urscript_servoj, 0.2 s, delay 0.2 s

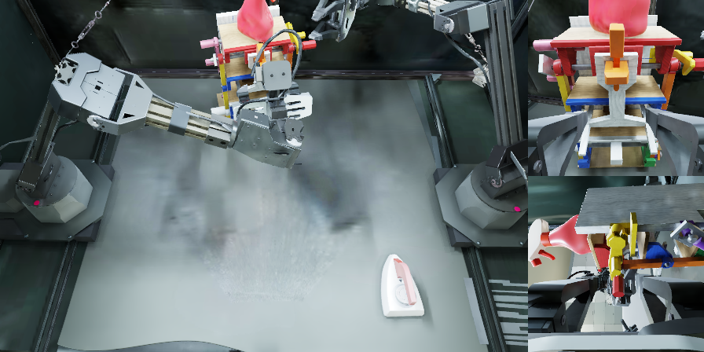R joints -66 43 -23 85 107 -18, 327 -91 244, -68 73 3, -5 0 -100, 39. L joints -3 35 -14 71 100 -114, 175 22 214, 95 22 -22, 22 -97 -2, 60. Camera -428 0 810, 54 2 -84, 2 -100 -1
servoj([-1.1490, 0.7490, -0.4094, 1.4875, 1.8746, -0.3181]) # right
rq_move(93) # right
servoj([-0.0551, 0.6102, -0.2371, 1.2479, 1.7507, -1.9884]) # left
rq_move(3) # left

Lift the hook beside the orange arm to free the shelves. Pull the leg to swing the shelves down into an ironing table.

rq_move(92) # right
servoj([-0.0487, 0.6010, -0.2318, 1.2730, 1.7528, -1.9951]) # left
rq_move(2) # left
